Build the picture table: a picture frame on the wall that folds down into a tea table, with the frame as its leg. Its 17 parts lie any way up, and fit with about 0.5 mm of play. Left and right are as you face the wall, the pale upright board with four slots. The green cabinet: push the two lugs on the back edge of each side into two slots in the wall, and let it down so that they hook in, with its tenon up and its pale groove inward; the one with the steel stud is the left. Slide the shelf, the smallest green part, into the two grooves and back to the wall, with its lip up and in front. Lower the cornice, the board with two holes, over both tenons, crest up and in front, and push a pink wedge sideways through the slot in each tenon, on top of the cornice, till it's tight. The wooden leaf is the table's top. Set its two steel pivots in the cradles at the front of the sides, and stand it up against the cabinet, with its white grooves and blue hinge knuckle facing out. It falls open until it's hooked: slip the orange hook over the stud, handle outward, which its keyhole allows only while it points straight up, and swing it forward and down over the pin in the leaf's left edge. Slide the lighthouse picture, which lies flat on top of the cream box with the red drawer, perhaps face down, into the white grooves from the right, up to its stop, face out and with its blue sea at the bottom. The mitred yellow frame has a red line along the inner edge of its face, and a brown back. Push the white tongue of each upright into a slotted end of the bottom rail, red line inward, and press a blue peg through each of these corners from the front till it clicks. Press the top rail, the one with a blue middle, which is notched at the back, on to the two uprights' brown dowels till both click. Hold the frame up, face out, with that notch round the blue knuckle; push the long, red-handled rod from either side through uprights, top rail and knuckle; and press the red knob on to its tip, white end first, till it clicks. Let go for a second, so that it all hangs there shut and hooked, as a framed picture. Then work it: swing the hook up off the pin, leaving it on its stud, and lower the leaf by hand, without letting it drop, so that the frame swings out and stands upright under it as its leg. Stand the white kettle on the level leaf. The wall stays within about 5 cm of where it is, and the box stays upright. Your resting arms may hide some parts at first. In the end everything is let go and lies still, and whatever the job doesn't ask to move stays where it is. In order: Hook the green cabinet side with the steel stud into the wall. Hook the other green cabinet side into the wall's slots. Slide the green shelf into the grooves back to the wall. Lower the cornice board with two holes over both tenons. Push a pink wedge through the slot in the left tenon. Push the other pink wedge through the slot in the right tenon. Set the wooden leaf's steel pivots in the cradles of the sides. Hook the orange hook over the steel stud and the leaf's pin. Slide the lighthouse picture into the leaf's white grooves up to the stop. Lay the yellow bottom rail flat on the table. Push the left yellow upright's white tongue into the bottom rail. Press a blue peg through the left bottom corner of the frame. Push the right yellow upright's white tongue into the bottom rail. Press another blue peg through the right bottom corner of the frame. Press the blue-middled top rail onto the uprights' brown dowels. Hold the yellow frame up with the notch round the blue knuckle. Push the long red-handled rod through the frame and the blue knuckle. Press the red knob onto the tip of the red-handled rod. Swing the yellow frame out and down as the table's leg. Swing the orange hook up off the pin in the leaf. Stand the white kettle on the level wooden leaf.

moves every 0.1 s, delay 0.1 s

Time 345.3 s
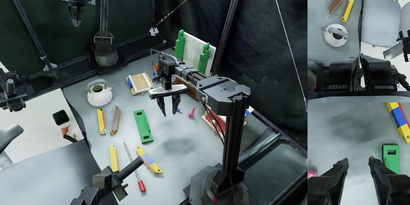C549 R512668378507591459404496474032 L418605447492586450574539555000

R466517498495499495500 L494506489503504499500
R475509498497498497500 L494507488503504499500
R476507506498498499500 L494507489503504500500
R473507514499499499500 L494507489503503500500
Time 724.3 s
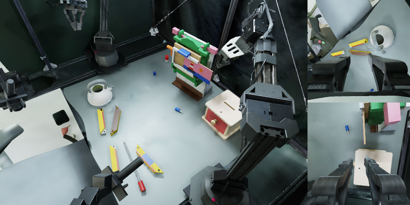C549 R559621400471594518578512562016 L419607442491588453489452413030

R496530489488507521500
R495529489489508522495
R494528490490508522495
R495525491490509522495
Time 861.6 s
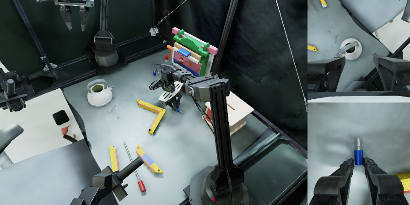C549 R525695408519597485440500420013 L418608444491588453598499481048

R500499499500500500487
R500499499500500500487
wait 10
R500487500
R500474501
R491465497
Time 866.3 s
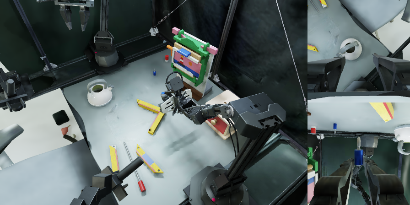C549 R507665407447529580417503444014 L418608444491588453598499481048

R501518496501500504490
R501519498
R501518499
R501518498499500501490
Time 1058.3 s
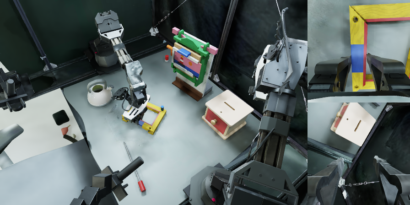C549 R575608363517589543531454583047 L480689386493600503452499413025

L499502498
L499502499
hold
hold
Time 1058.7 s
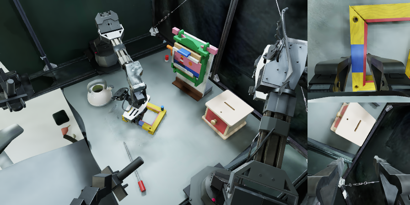C549 R575608363517589543531454583047 L480689386492600504451500413025

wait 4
L499500501
L497500501
L497500502
L497499502
L497498502
L498497502
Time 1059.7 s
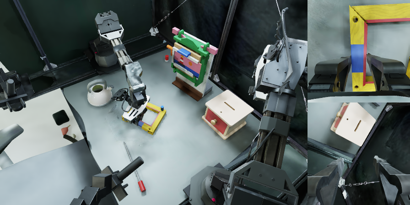C549 R575608363517589543531454583047 L480690386493600504451500413025

L498497502
L498497501
L498497501
L498497501
L497497501
L498497501
L498497501
L498496501
L498497501
L498497501
L497497501
L498496500
L498497501
L498498501
L498498502
L497499502
L498500502
L498502502
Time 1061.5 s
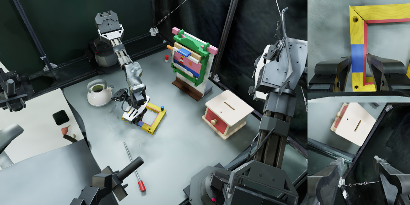C549 R575608363517589543531454583047 L480691386493600503451499413025

L499503502
L498501502
hold
L498500502
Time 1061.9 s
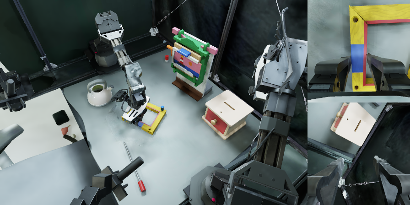C549 R575608363517589543531454583047 L480691386493600503451499413025

hold
hold
hold
hold
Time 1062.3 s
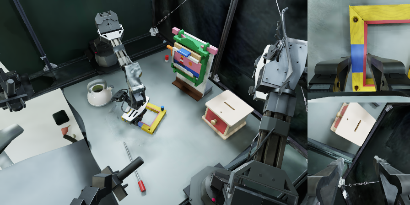C549 R575608363517589543531454583047 L479692386493600504451500413025

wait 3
L500501500499500498490
L499503501498500497490
L499504500497500496490
L499505501498500496490
L500506500499500497490
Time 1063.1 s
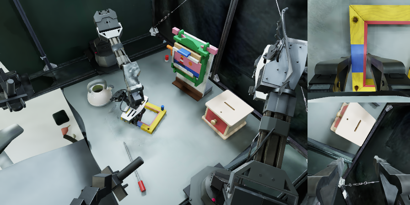C549 R575608363517589543531454583047 L478692387496600501451499413025

L501507500
L501508499
L501510500
L501510500
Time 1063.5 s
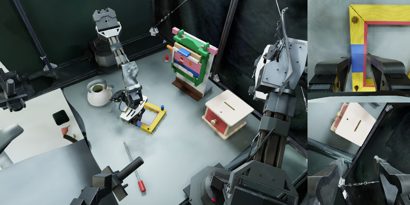C549 R575608363517589543531454583047 L478693387498600501451499413025

L501509501
L501509500
L500510501
L500509500
L501510501
L501510501
L500509500
L501509501
L501509501
L501509501
L501509500
L500509500
L501509500
L501509500
L500509500
L501509500
L501509500
L501509500
L500510501
L500509500
L500509500
L500509500
L501509500
L500496500
L500483500
L500472500
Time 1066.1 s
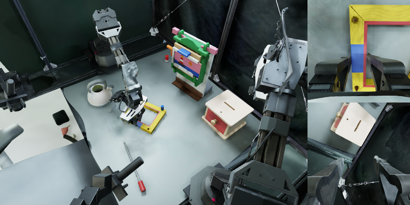C549 R575608363517589543531454583047 L478692387497600502451500413025

L502462498
L504455496497500499490
L503454496497500499490
L504454495497500499490
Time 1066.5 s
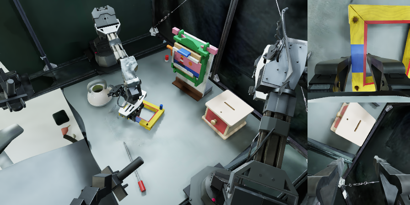C549 R575608363517589543531454583047 L477682388496600503451501413025

L504454496497499499490
L507456499498497497490
L509457501500495496490
L516470505503489493490
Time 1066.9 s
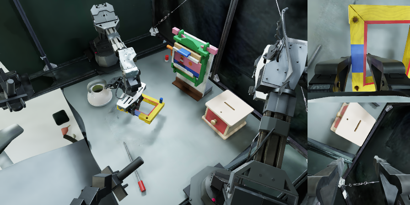C549 R575608363517589543531454583047 L478670388497600503453502412025

L521482510505484490490
L523491512505482489490
L525494513505482488490
L525496513505482488490
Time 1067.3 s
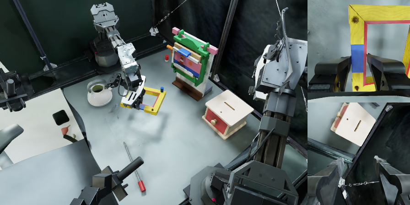C549 R575608363517589543531454583047 L483667392506599511474512404025

L524497513506482488490
L525497513506481487490
L525498513506481487490
L525497513505482486490
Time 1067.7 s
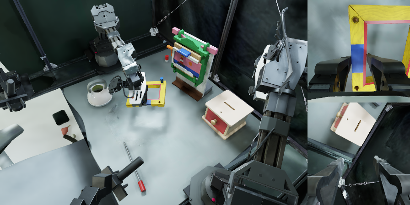C549 R575608363517589543531454583047 L490666397517596521499521402025

L524496513504482486490
L524495513503483485490
L523494513503483485490
L523493513503483484490
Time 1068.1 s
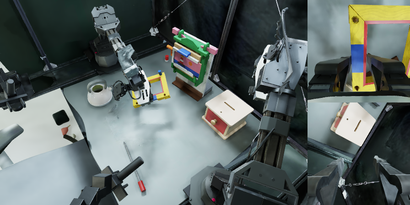C549 R575608363517589543531454583047 L496665401527592529525523406025

L522494514504483484490
L522492512502483484490
L521491511502484483490
L520490511501484483490
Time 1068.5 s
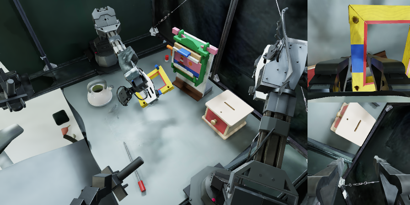C549 R575608363517589543531454583047 L502663406535585539548519414025

L520489511501484483490
L520489511501485482490
L520488511500485482490
L519488510500486481490
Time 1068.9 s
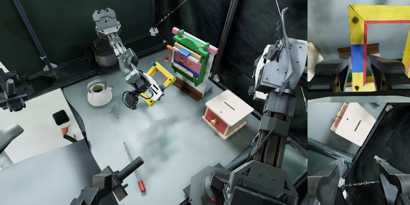C549 R575608363517589543531454583047 L506660410543577547567508426025

L519487510499486481490
L518486509499486480490
L517485509499486480490
L516485509499487480490
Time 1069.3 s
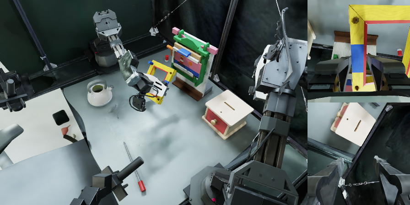C549 R575608363517589543531454583047 L510657413550568554579490439025

L516484509498488479490
L515483508497488479490
L514483508497488479490
L513483507497489478490
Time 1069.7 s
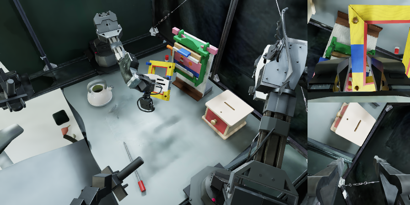C549 R575608363517589543531454583047 L514653416556557560582470452025

L513482507497489478490
L512483506497490478490
L512482506497490477490
L511481505496491477490
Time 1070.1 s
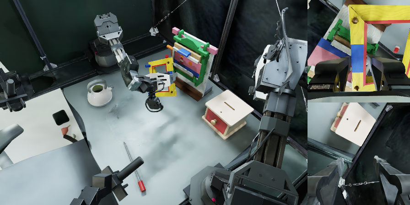C549 R575608363517589543531454583047 L516649418561546565577448464025

L510480505496491477490
L509480505495491476490
L509481504495492476490
L507481504495493476490
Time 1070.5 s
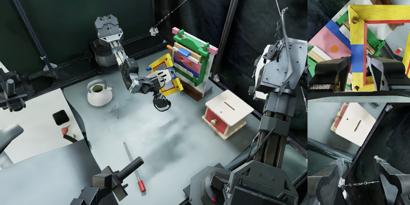C549 R575608363517589543531454583047 L518644419564534569564428475025

L508481504495493476490
L506485503497495484490
L505489501499498491490
L505493501500499495490
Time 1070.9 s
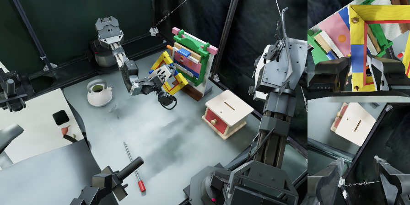C549 R575608363517589543531454583047 L519641420565525571552417482025

L505494501500499496490
L504494501500499496490
L504494501500499496490
L504495501500499496490
L505495501500499496490
L505495501500499497490
L504494500500499497490
L504494501500499497490
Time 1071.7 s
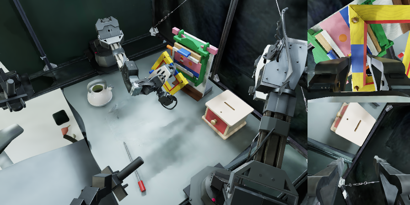C549 R575608363517589543531454583047 L519641420565525571552416482025

L504494501500499497490
L504494501500499497490
L505490502498498489490
L505485503496496481490
L505482503495495477490
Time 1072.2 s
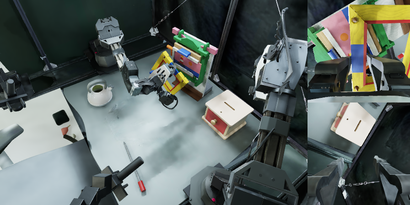C549 R575608363517589543531454583047 L519639420566521572544412485025

L505482503495495476490
L504481502494496475490
L504481502494496475490
L503480502494497475490
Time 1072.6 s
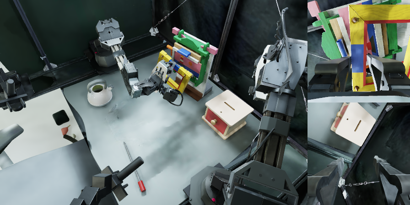C549 R575608363517589543531454583047 L520635421566509574520402493025

L502481502494497475490
L503485502496498482490
L503490502499498490490
L503492501500499495490
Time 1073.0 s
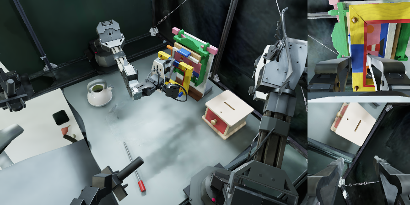C549 R575608363517589543531454583047 L519632421566500575502400498025

L504493501500499496490
L504494502499499496490
L504493502499499496490
L504494502500499496490
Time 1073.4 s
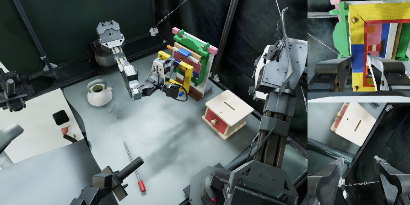C549 R575608363517589543531454583047 L519631421566500575502400498025

L504495502500499496490
L504494502500499496490
L503495501500499497490
L504494502499499496490
L504494502500499496490
L503495502500499497490
L504495502500499497490
L504494502499499496490
L504495502500499497490
L504494502499499497490
L504494502499499496490
L507493506499499497490
L510493509
L513492511499500498490
L513491513
L512488514498499497490
L510485513497499497490
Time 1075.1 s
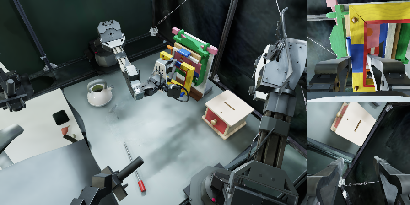C549 R575608363517589543531454583047 L522633422567500575503400497025

L509485512497499497490
L510485512497499497490
L508486511497499496490
L506487509498499496490
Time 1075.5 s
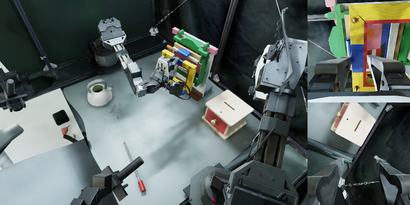C549 R575608363517589543531454583047 L524632424567502574504400499025

L505486508498499496490
L504486507498499496490
L503486507498499496490
L504487507498499496490
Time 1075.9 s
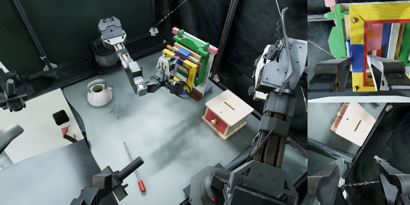C549 R575608363517589543531454583047 L524632425567502574504400499025

L503487506498499496490
L504487506498499496490
L504487506498499496490
L504487506498499496490
L503487506498498496490
L504486506498499496490
L504486506498499496490
L504487506498499496490
L503487506498498496490
L503487506498498496490
L504486506498499496490
L504486506498499496490
L504487506498499496490
L504487506498499496490
L504487506498499496490
L504487506498499496490
L503486506498498496490
L503487506498498496490
L504484508498498496490
L506484509498498495490
L506481511497497495490
L507479512497497495490
L506479510497498495490
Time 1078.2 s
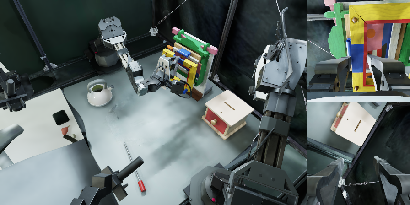C549 R575608363517589543531454583047 L525632426566502575504400499025

L505482508498498495490
L504483506498499495490
L503483505498499495490
L503483505498499495490
L503484505498499495490
L504483506498499495490
L503483505498499495490
L503484505498499496490
L503484505498499496490
L503484506498499496490
L503484505498499495490
L503484505498499496490
L503484505498499496490
L503485505498499496490
L504485506498499496490
L503485505498499496490
L504485506498499496490
L503484505498499496490
L503484505498499496490
L503485505498499496490
L503485505498499496490
L503484505498499496490
L503485505498499496490
L504483506498499495490
L505480507497498495490
L506480508497498495490
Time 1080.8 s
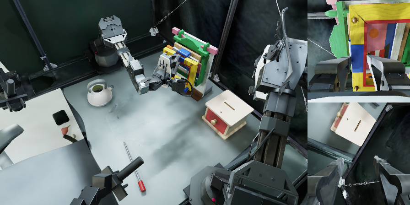C549 R575608363517589543531454583047 L525630426566502575503400500025

L507481510497498495490
L507482509498499495490
L506483508498499495490
L504484506498499495490
